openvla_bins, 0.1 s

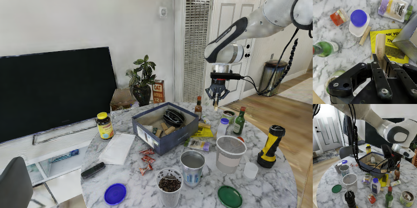R 347 -2 872, -5 98 19, -98 -8 19, 15. Camera 591, -5 -89 -45

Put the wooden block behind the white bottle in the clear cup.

126 132 117 134 120 125 1
